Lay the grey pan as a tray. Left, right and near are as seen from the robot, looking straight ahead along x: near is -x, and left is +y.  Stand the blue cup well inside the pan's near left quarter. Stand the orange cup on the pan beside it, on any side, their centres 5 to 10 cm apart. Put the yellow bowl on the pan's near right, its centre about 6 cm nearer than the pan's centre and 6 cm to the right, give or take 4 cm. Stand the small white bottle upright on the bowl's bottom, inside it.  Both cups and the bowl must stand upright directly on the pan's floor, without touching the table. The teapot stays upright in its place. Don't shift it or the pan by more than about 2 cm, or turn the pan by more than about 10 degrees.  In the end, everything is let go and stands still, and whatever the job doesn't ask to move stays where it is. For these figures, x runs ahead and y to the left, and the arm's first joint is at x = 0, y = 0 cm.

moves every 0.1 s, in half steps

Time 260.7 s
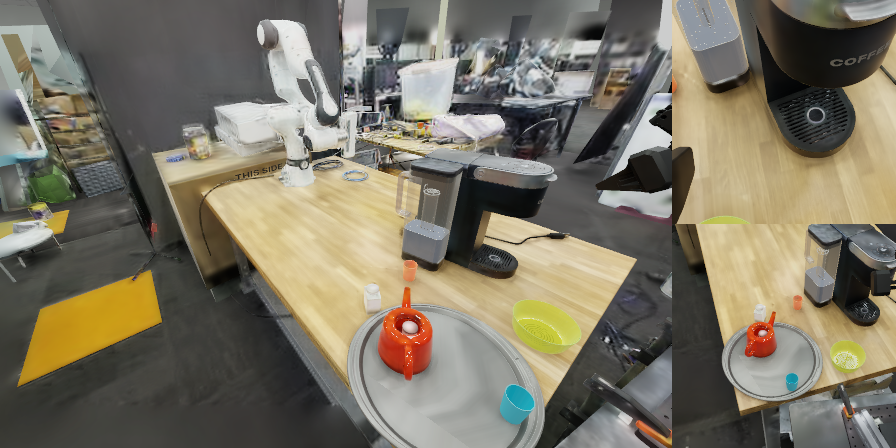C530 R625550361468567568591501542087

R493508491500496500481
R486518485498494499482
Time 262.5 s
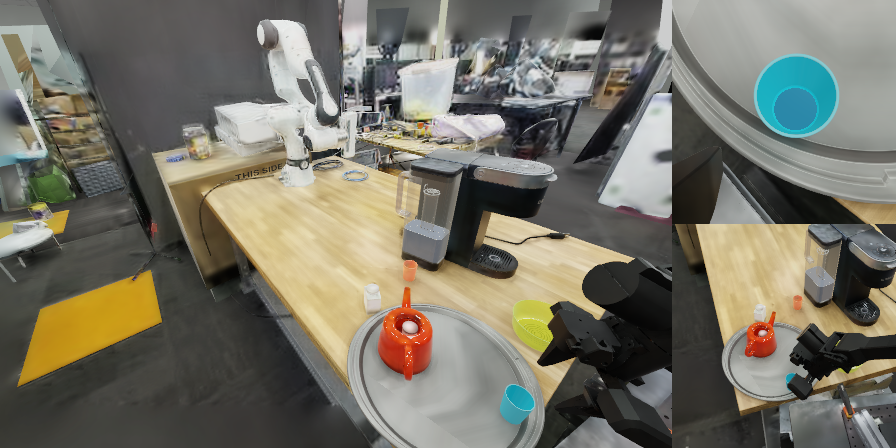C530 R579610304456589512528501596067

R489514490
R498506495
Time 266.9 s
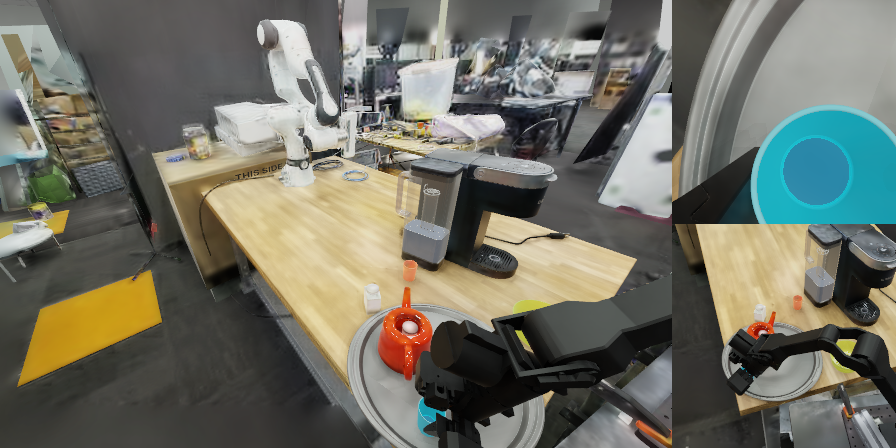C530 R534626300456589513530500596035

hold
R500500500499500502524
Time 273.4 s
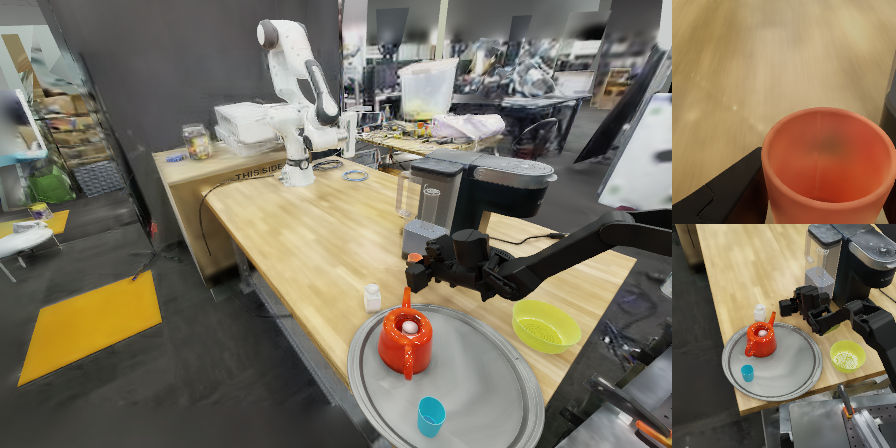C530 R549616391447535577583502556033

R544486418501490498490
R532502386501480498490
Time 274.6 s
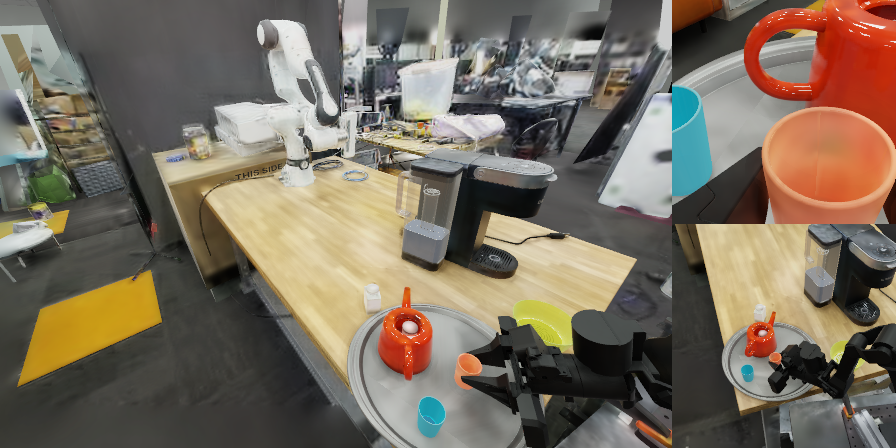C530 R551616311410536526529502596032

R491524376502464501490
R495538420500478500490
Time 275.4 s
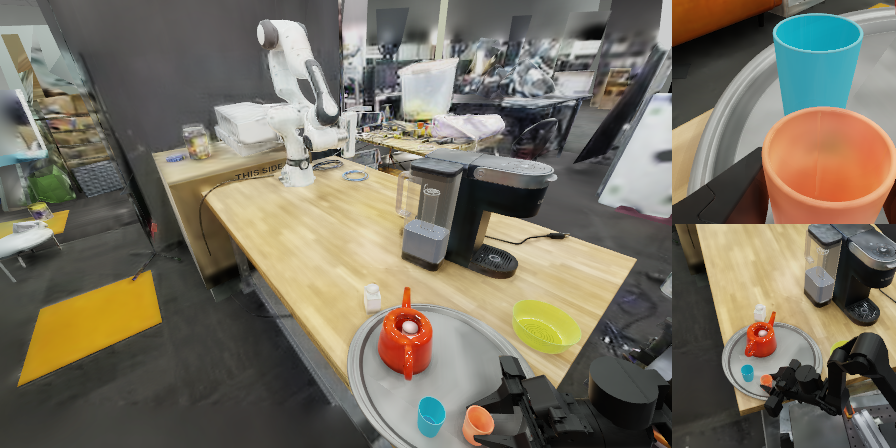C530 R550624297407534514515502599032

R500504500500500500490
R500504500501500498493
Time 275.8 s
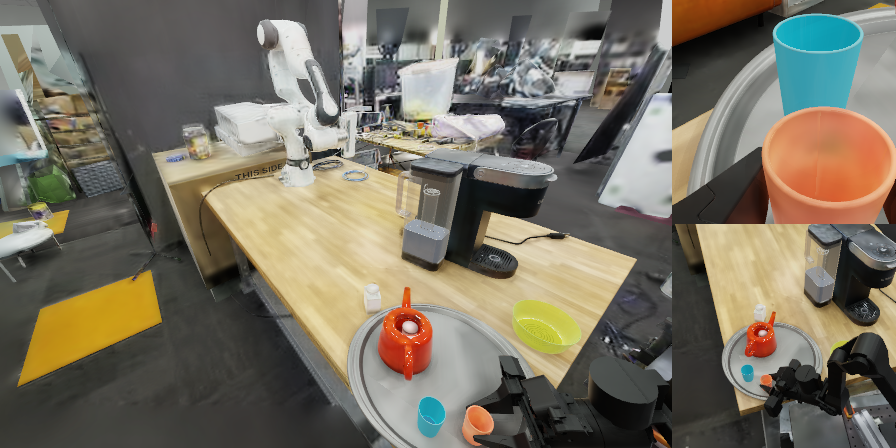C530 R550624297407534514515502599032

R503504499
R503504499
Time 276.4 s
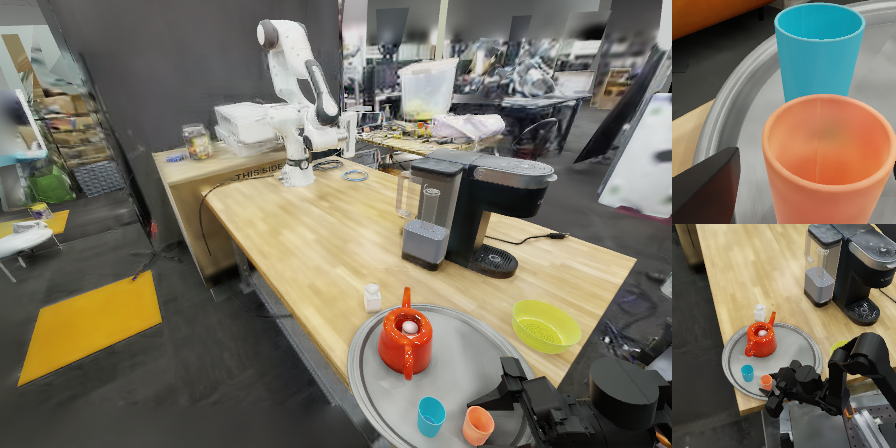C530 R551624297408536513515502599054

R497496501
R497496501
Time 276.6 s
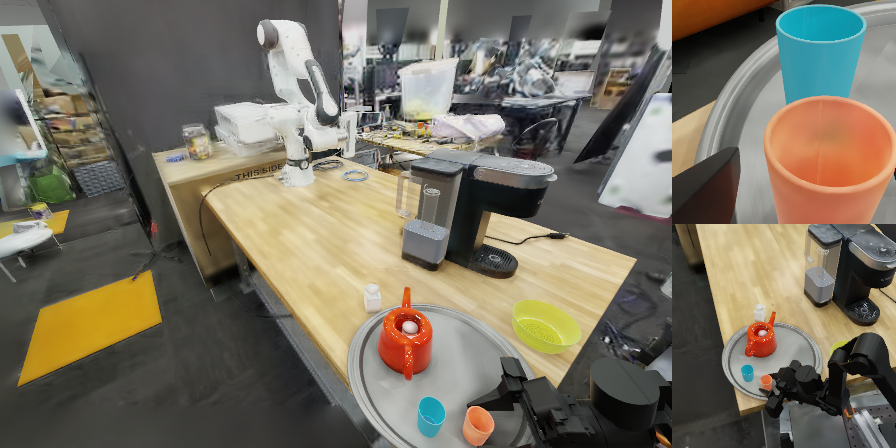C530 R551624297407536513515502599054

R497496501
R497494501
hold
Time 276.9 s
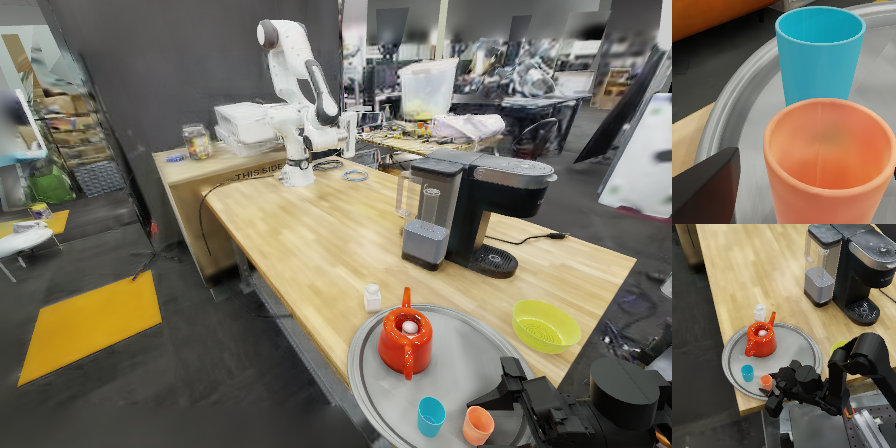C530 R551624297407535513515502599054

hold
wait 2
R511496498
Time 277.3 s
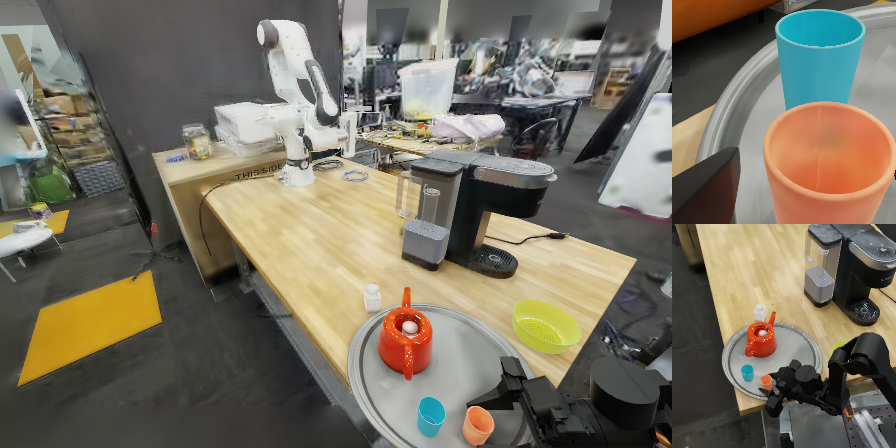C530 R551624297407535513515502599054

R522492497
R554488504501500492500
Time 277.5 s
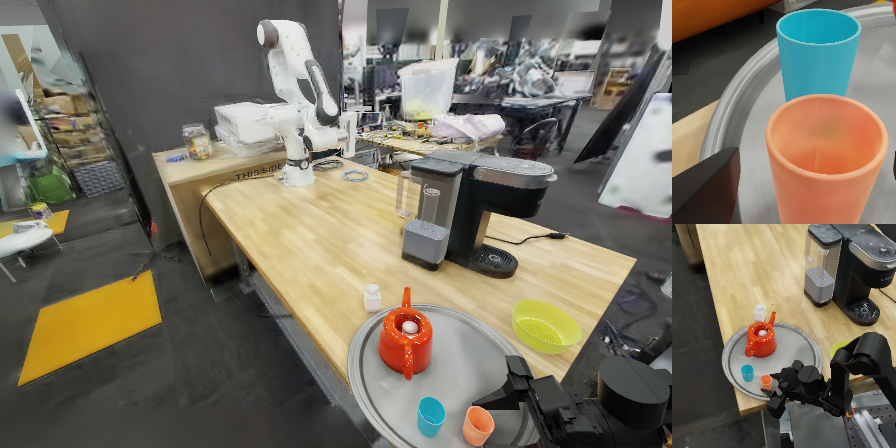C530 R553623296407535513515502599054

R577482510501502485500
R600482535503504461482
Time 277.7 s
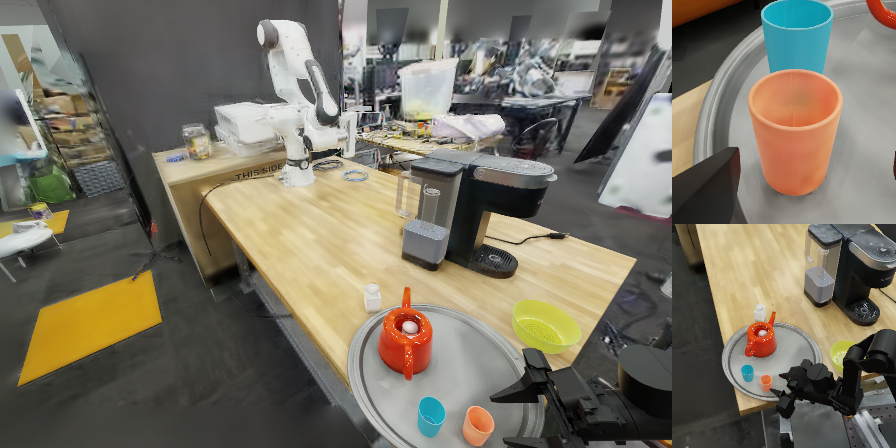C530 R562619299410541515517500599048

R612484557505504438482
R610492567503506425494
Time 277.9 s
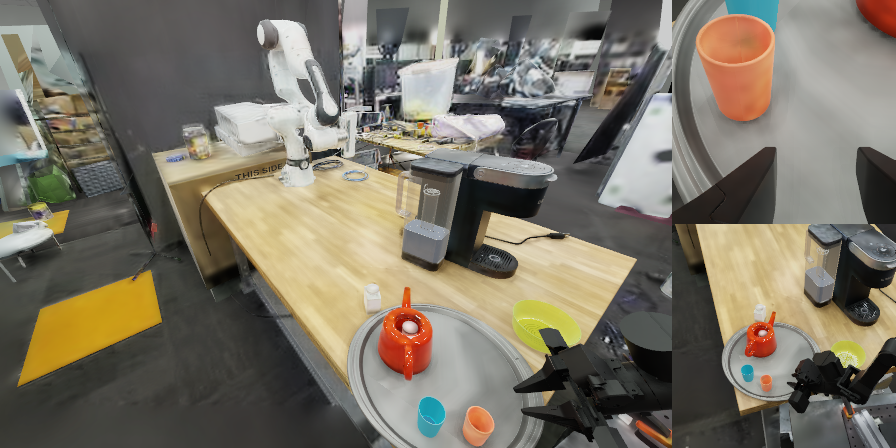C530 R570619303419556516517496598028

R600494565504510423508
R592486569505516425500
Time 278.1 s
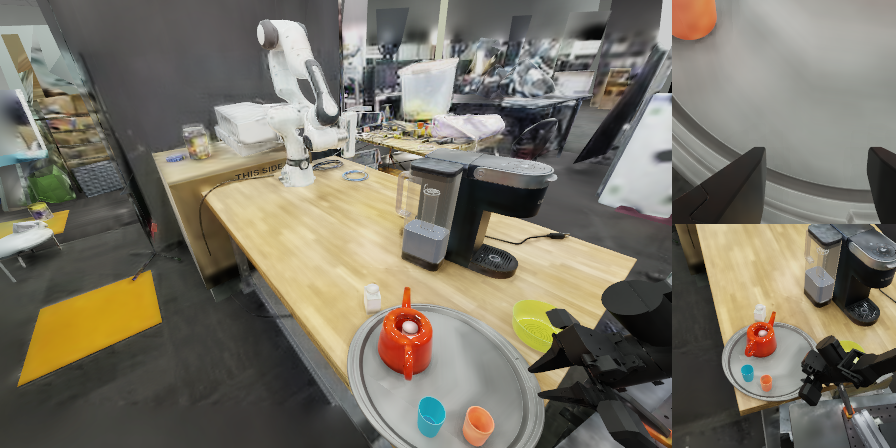C530 R580618309437575519518491598035

R598490571503520425500
R598490571499526436500
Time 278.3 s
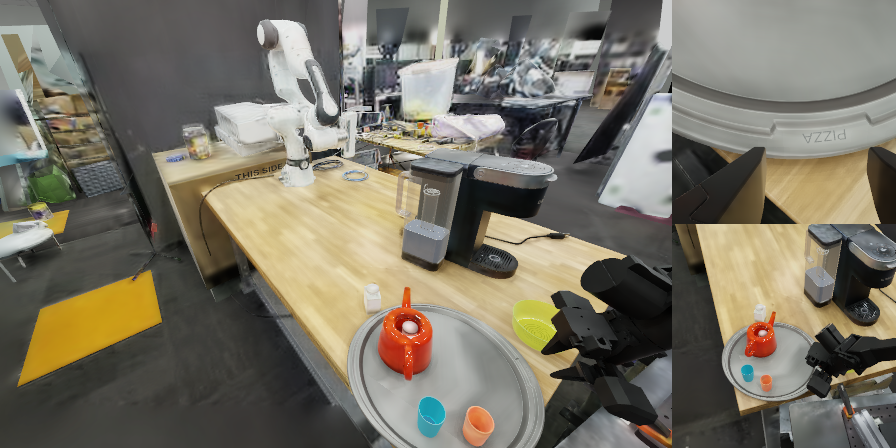C530 R592616318465590524522483596035

R596488570499530444500
R571494551499524468500
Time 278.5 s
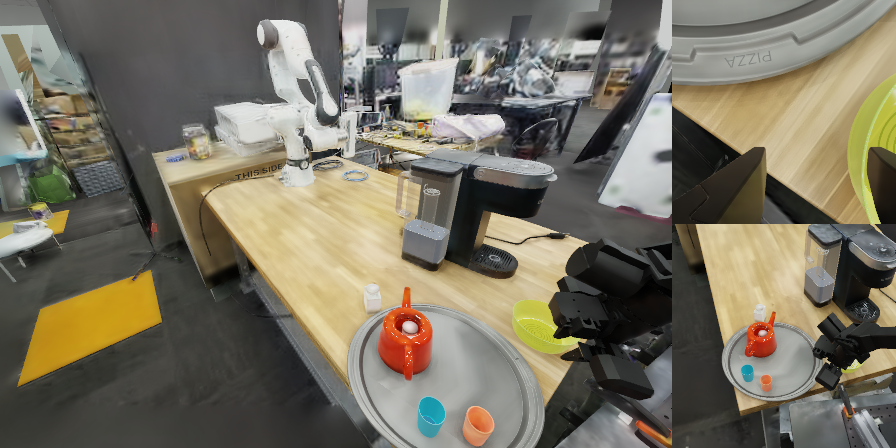C530 R599615324480594526527480594035

R544494532500516487500
R519500513501506498500
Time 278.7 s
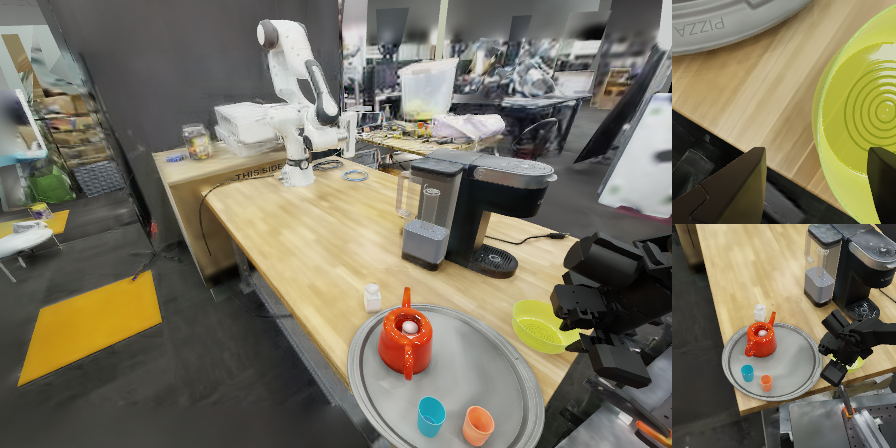C530 R604614327487595527532478592035

R507500505
hold
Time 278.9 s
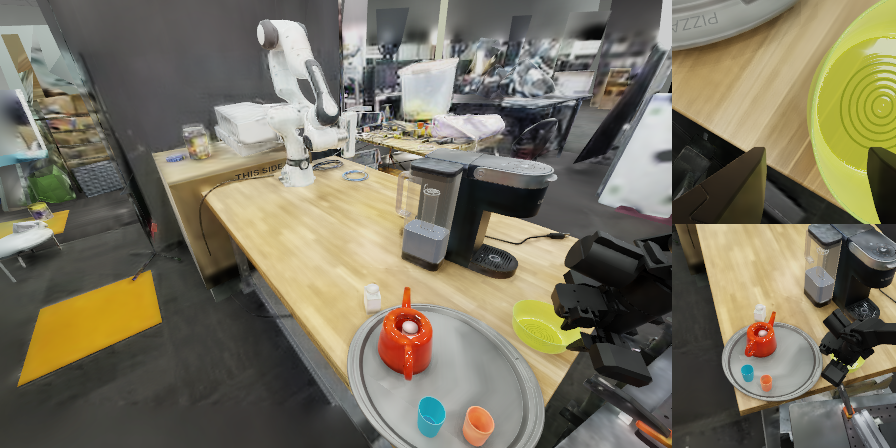C530 R605614328487595528533478592035

hold
hold
R496516505
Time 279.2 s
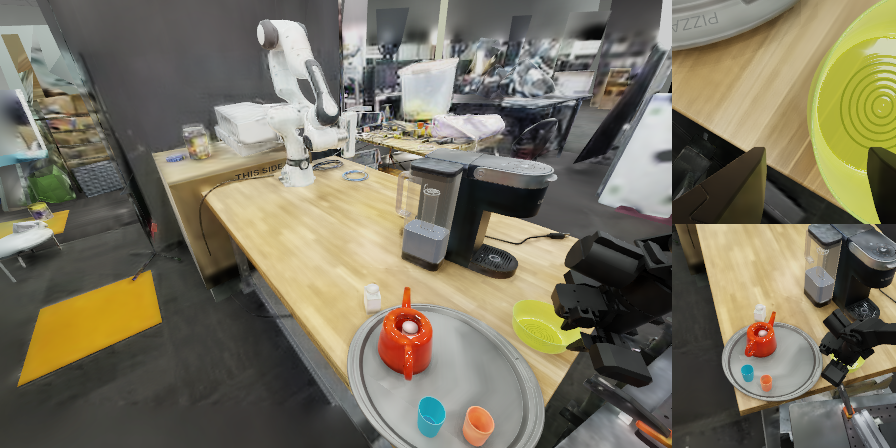C530 R604615328487595528533478592035

R494534511
R493552514
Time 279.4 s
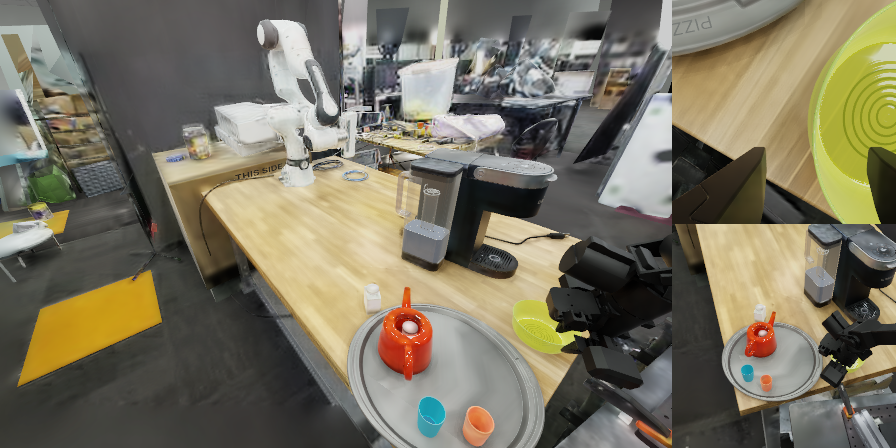C530 R604619329487595528533477592035

R494560517
R495546513
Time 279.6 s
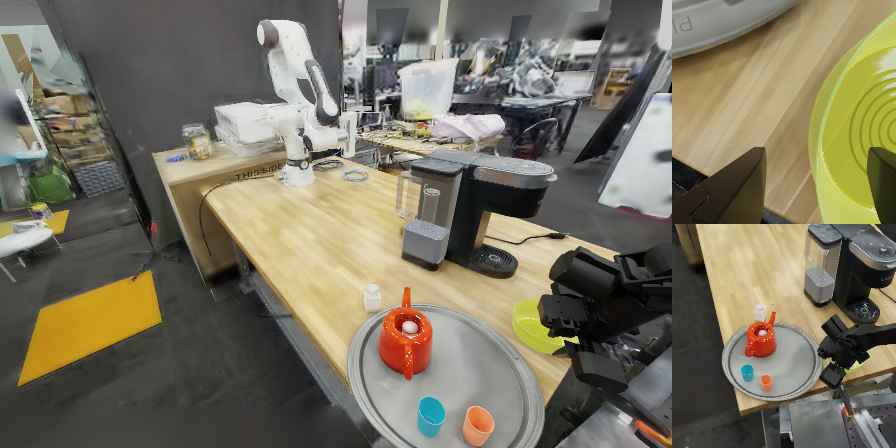C530 R603623330488595528533477592035

R495528507
R497512501
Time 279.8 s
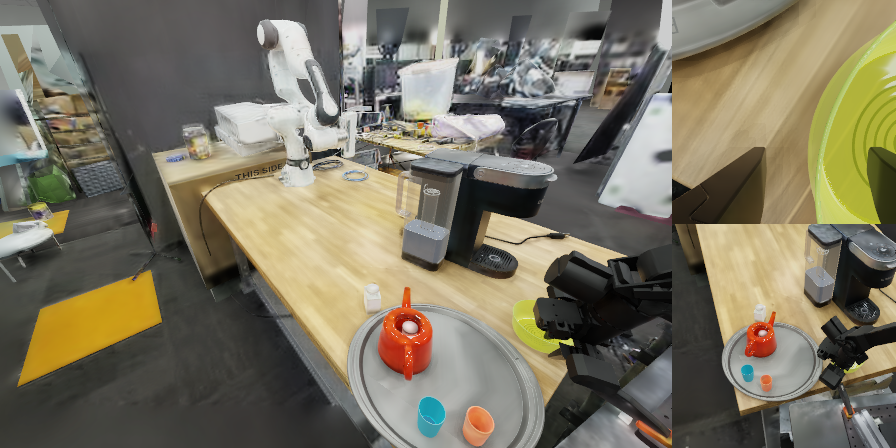C530 R603626331488595528533477592035

R501506498
hold
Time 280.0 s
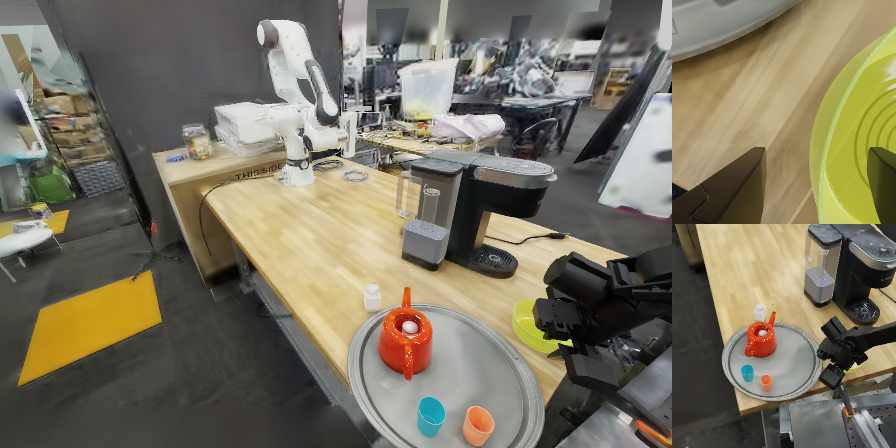C530 R603626332487595528533477592035

hold
R501502498499500497464
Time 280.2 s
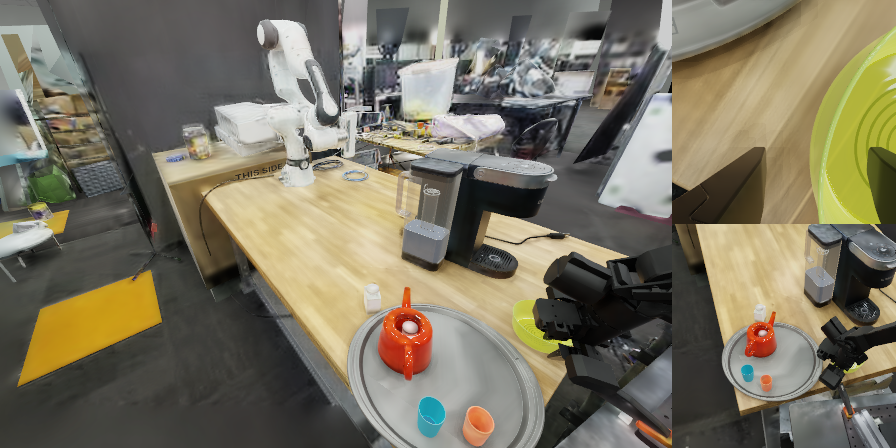C530 R603627331488595528533477592028

R501502498499500497464
R498500499500500500479
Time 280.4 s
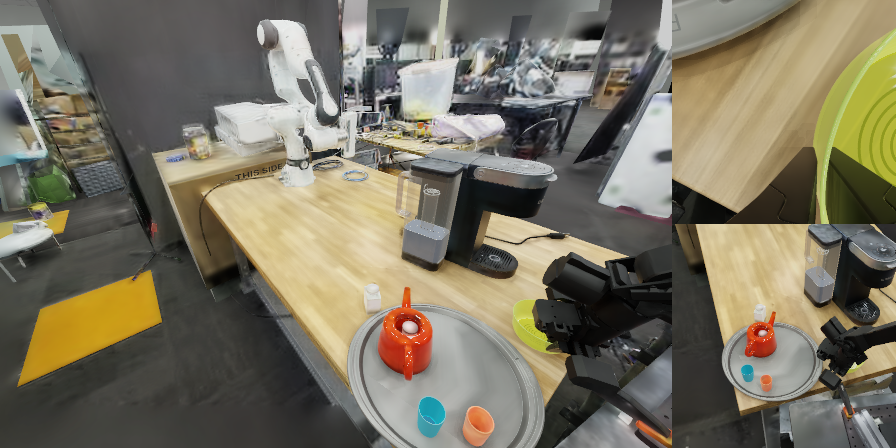C530 R603627331488595527532478592002

hold
hold
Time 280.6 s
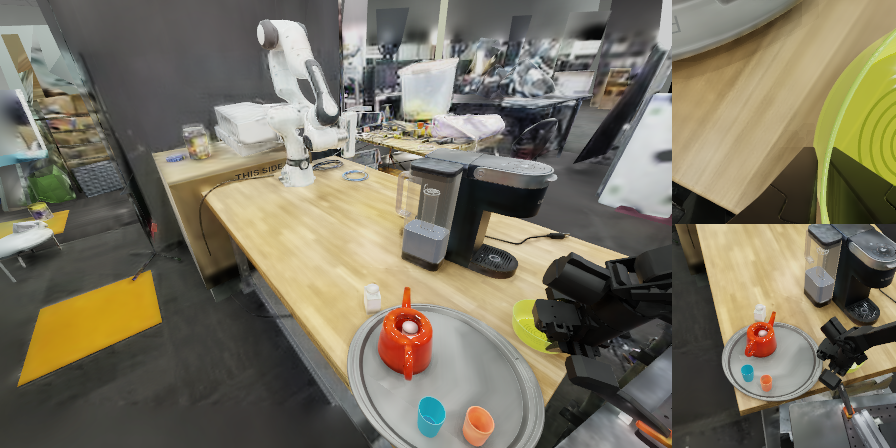C530 R603627331488595528532477592001

hold
R500490500
R502482501
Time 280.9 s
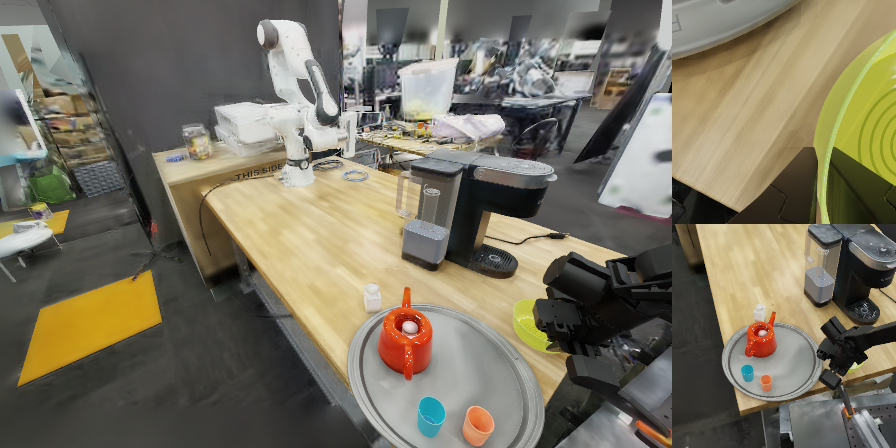C530 R603626331488595527532478592001

R500464500
R500450500
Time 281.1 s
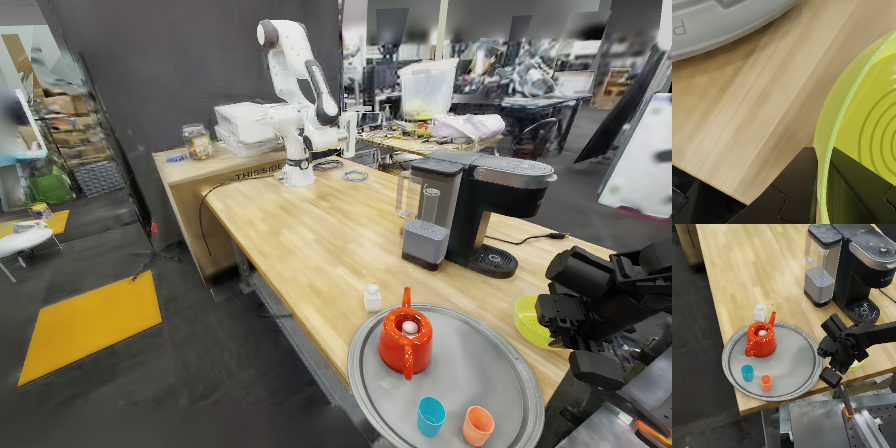C530 R603623331488595527532478592001

R498456499
R498470499
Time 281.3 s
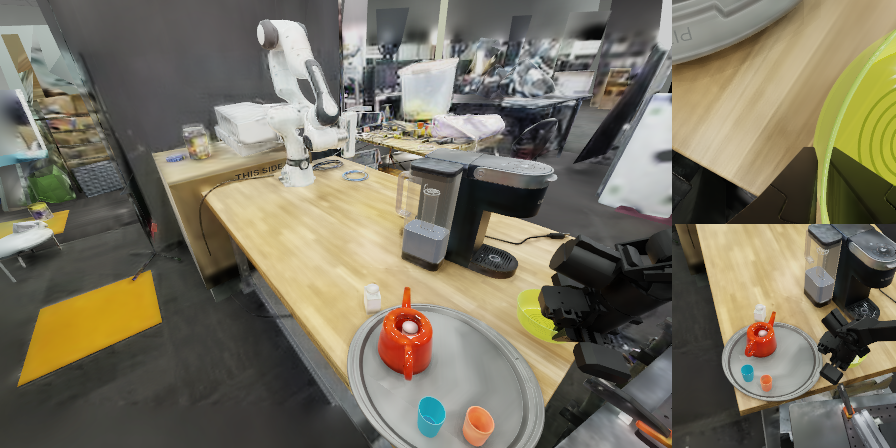C530 R603618331488595527532478592001

R499486502
R499494502
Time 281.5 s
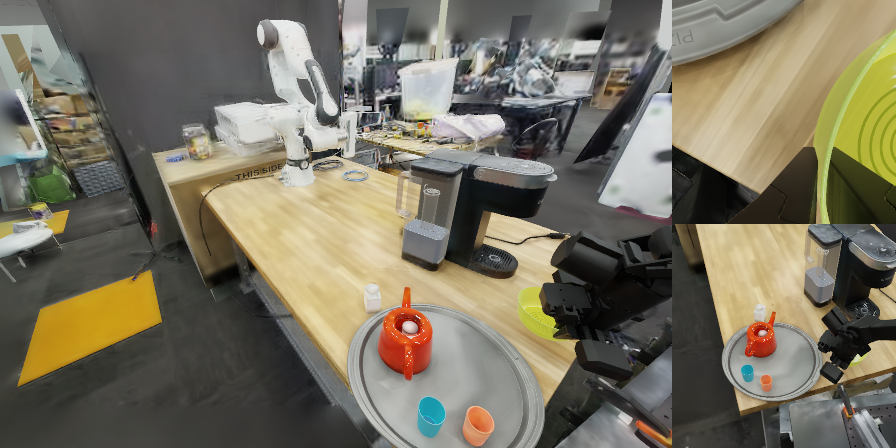C530 R603617331488595527532478592001

hold
hold
R486498491500496500499
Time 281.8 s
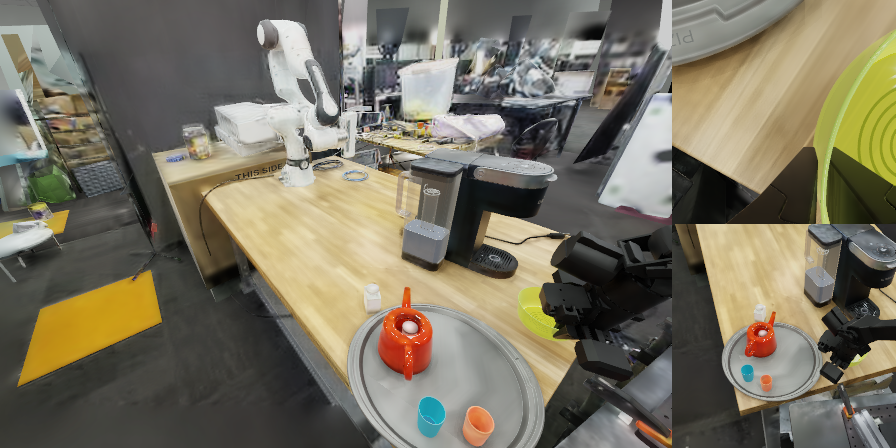C530 R602617331488595527532478592001

R474498482500490500499
R442498460500478500499
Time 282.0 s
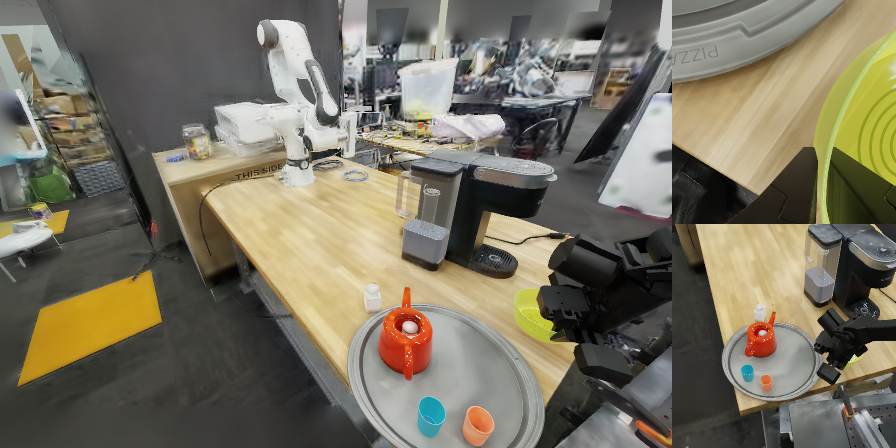C530 R600616329487595527529478593001

R416496445500468500499
R393496426499462502499
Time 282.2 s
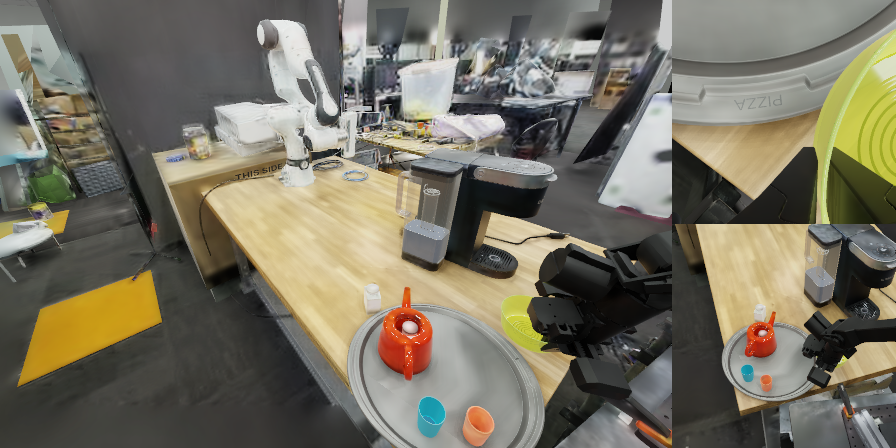C530 R590616322483595525516478596001

R388498422500460500499
R391512425500466500499
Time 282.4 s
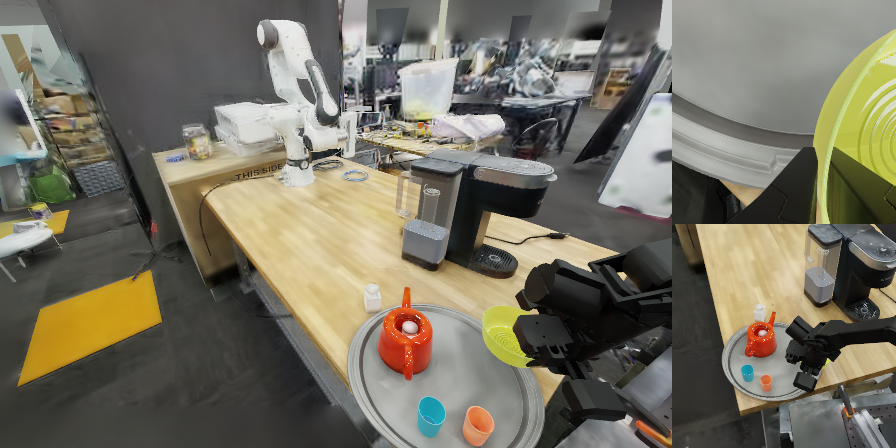C530 R578616315480595522503478597001

R400522430500470500499
R435536456500482500499
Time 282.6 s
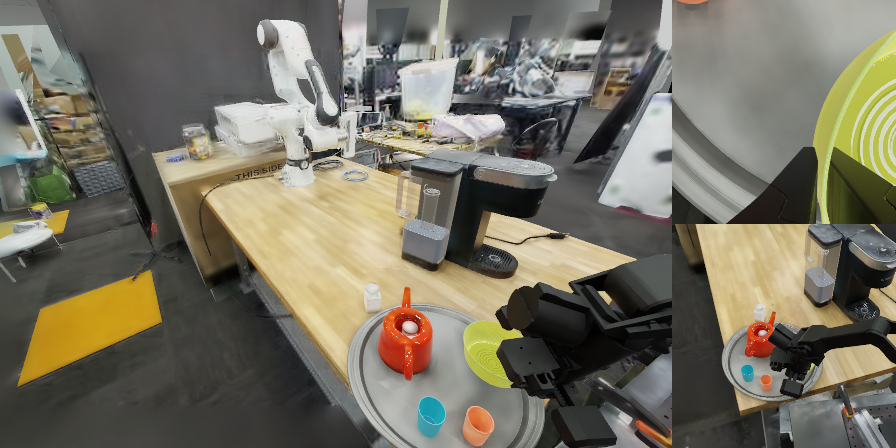C530 R569619308478595520494478597001

R466544477500490500499
R489538494
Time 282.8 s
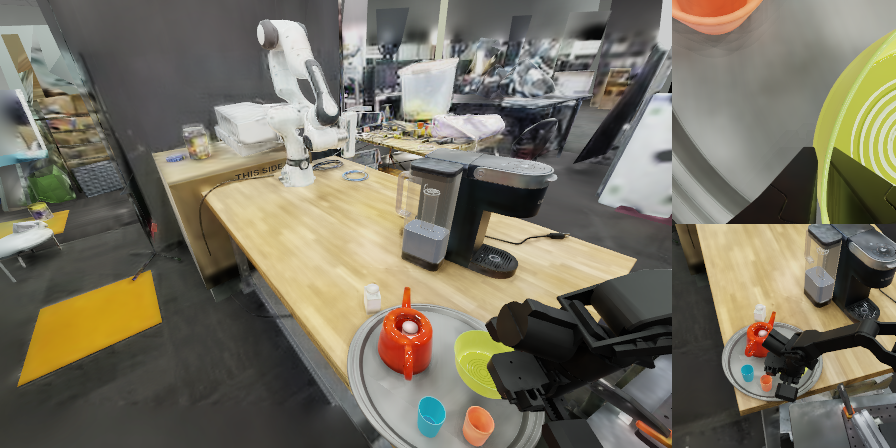C530 R567624307478595520492478597001

R497526497
R503512499
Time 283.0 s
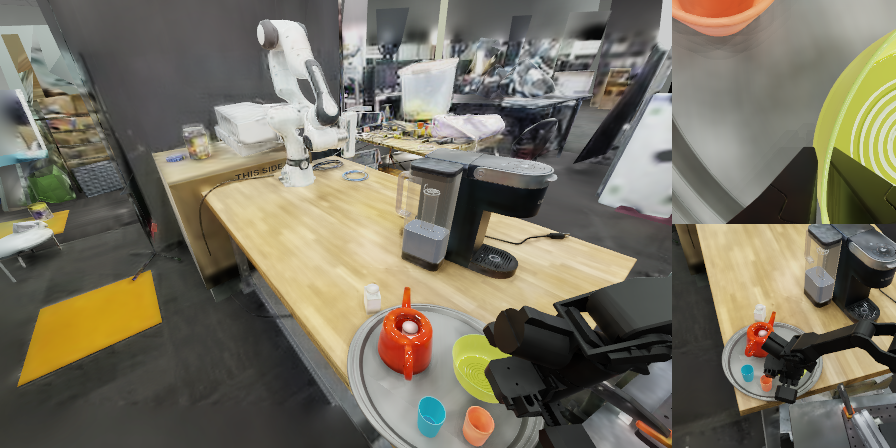C530 R567625307477595520492478597001

R503506499
hold
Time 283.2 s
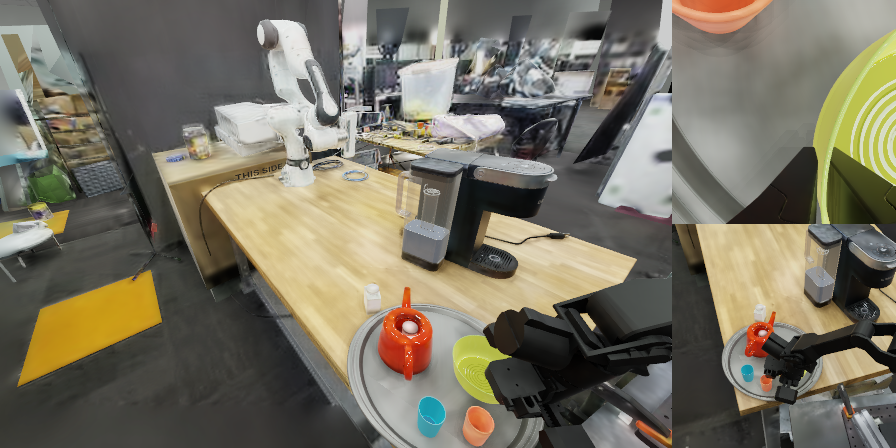C530 R567626307478595520492478597001

hold
R500500500500500500523
R500498500500500500523
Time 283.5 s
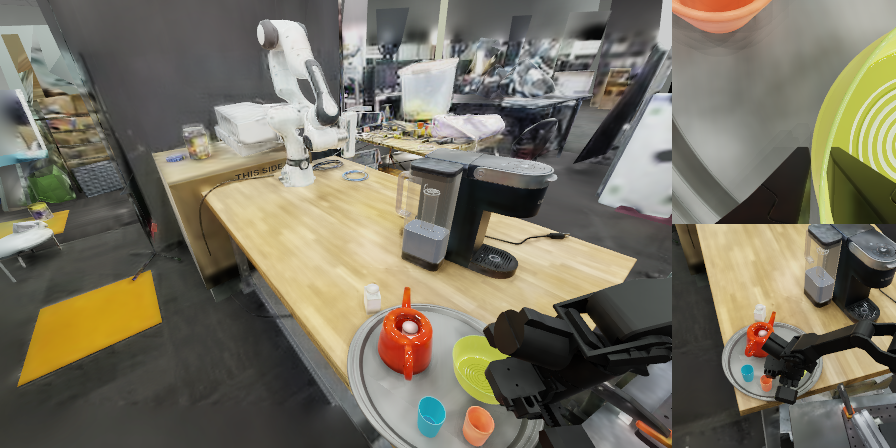C530 R567626307478595520492478597016

R500498500500500500518
hold
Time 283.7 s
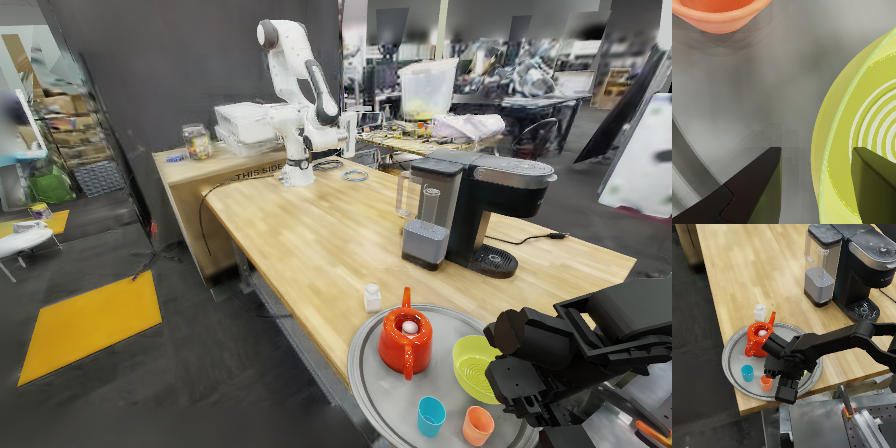C530 R567626307478595520492478597024

hold
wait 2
R501488498
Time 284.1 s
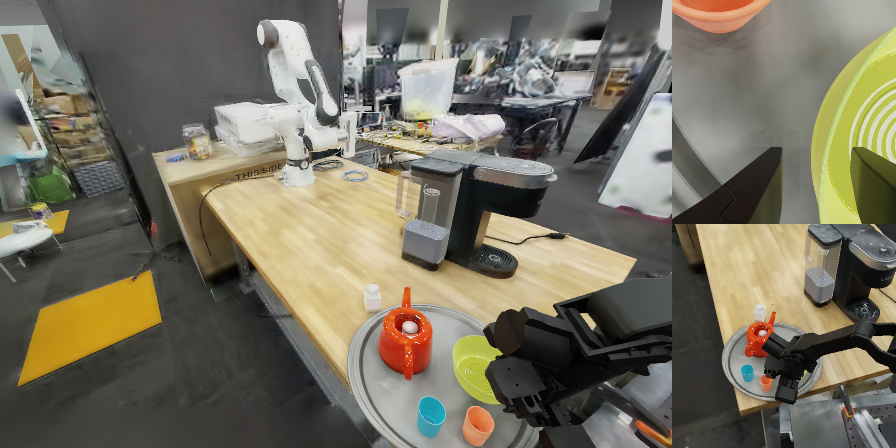C530 R567625307478595520492478597024

R503476497
R506446496499500502500
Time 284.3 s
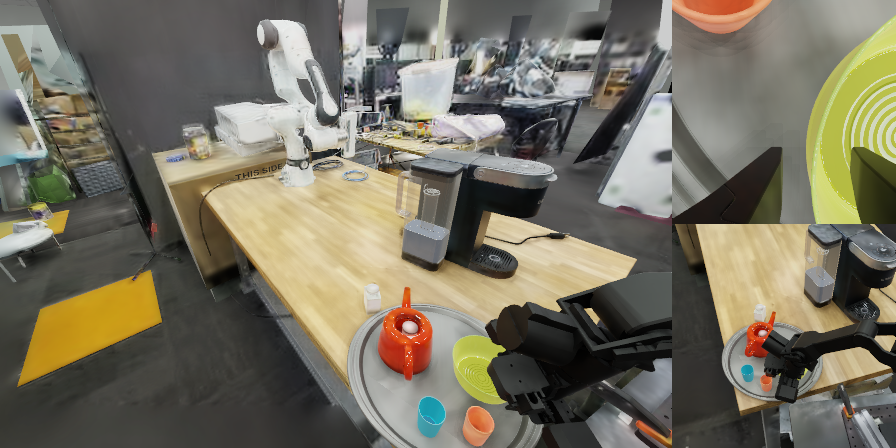C530 R567623306478595520492478597024

R508422496499500504500
R495406515495508509526
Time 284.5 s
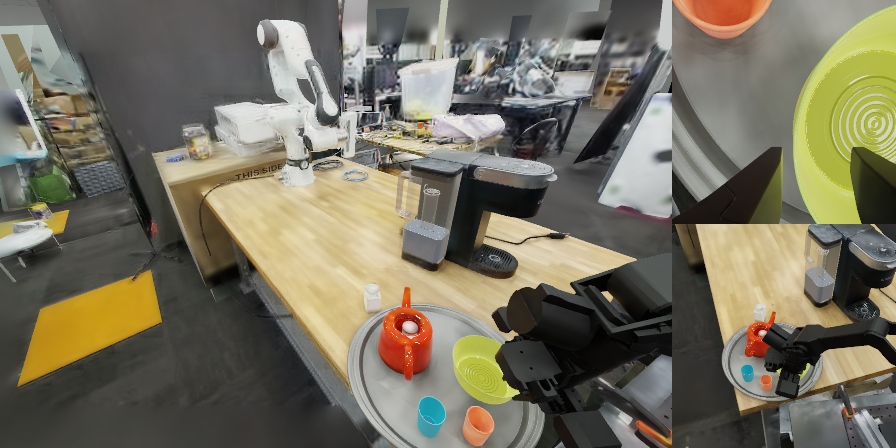C530 R567614306476595519492478597030

R483404536491514514526
R456426571488522521514
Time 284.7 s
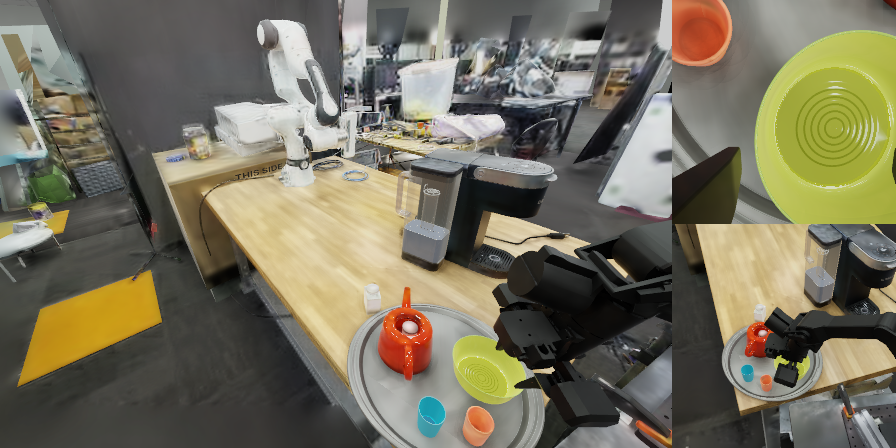C530 R564604311471594518499481598052

R436450596488526528500
R424476611489530532500
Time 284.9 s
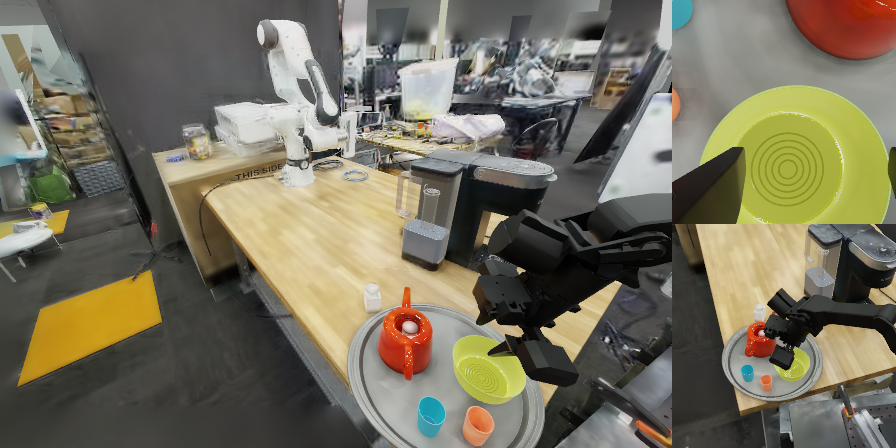C530 R558600322464592517511486598050

R419486614488532534500
R417494613490530535500
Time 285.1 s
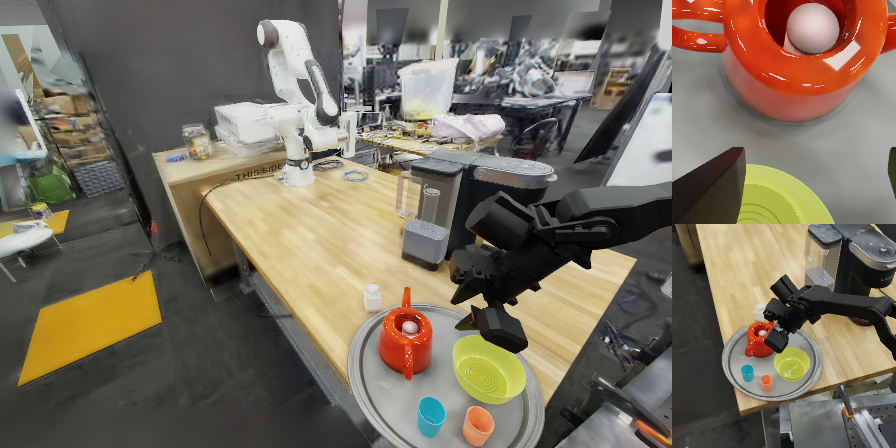C530 R552600330457589518520490597050

R419492615492528535500
R419494615494526534500
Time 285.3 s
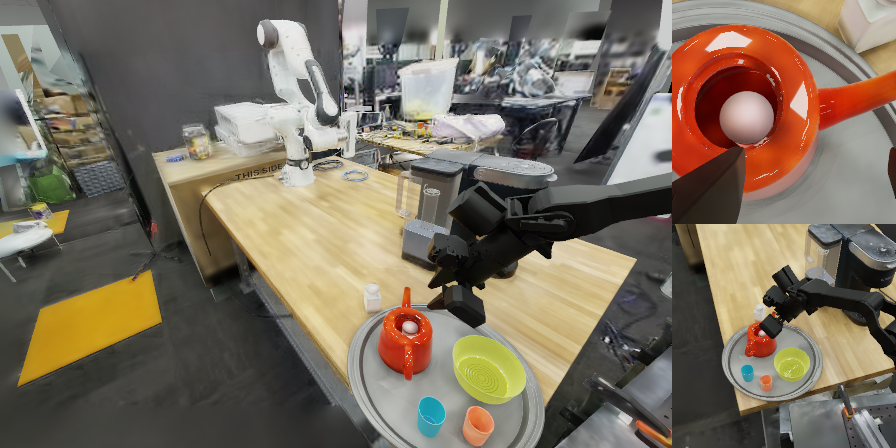C530 R543599342449583520531496595050

R417498613495526532500
R419512596497522527500
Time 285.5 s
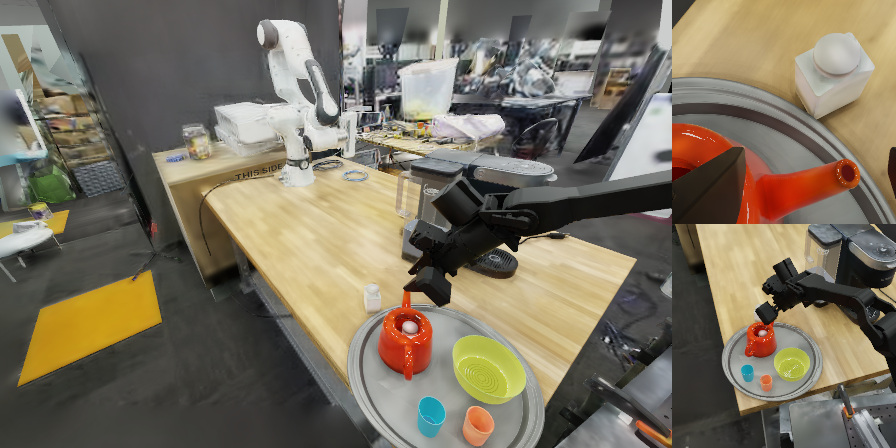C530 R535600353442578524540502592050

R423524581499516521500
R445528548500508511500
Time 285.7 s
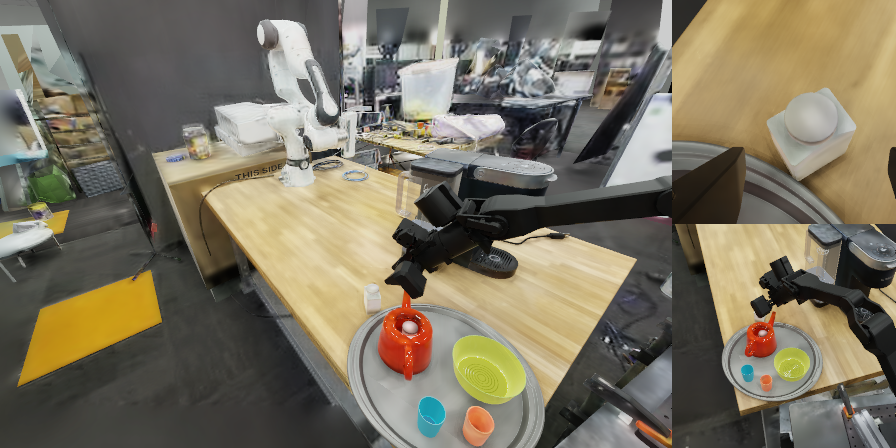C530 R527602361438573527545506589050

R465524521
R485516507
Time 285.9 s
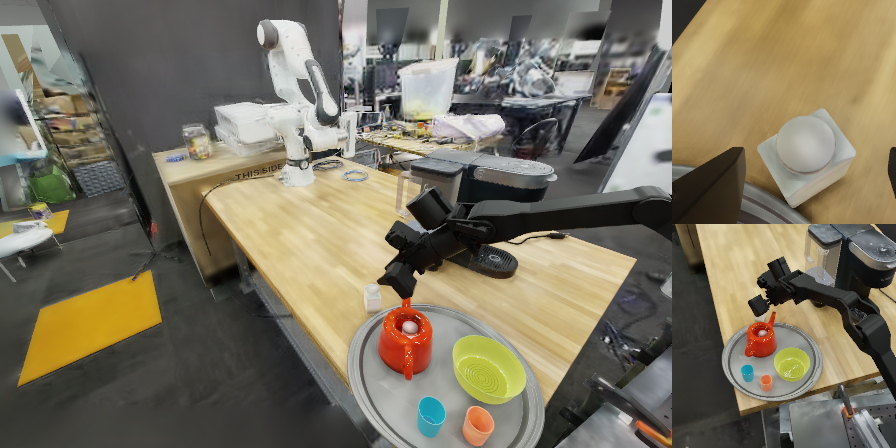C530 R524605364437572528546506588050

R495506502
hold
